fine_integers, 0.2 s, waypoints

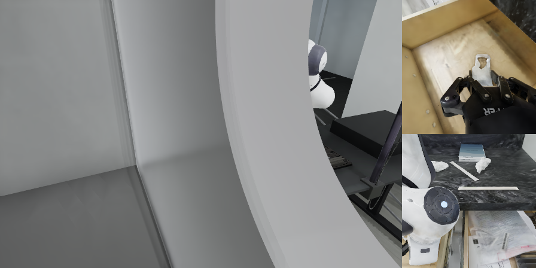R 457 286 -126, 30 50 -81, 87 -49 2, 58. Camera 842 876 685, -30 -82 -49, -94 35 0
45744,28582,-12558,-23660,-13899,-7714,5779

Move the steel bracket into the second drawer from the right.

45932,28762,-13258,-23623,-13942,-7940,1742
